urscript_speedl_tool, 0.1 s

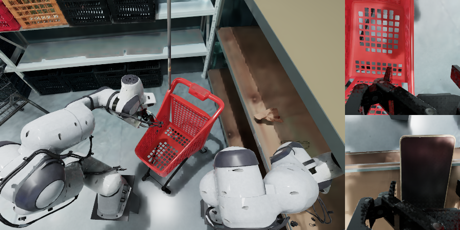R 531 956 196, -10 100 0, -6 -1 100, 88. L -177 885 514, 0 100 0, -86 0 51, 87. Camera 1621, -1 85 53, 100 1 0

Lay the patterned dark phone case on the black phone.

speedl(in_tool([0.000, -0.003, 0.014, 0.00, 0.00, 0.00]), a=5) # right
rq_move(0) # right
speedl(in_tool([0.000, 0.000, 0.000, 0.00, 0.00, 0.00]), a=5) # left
rq_move(0) # left
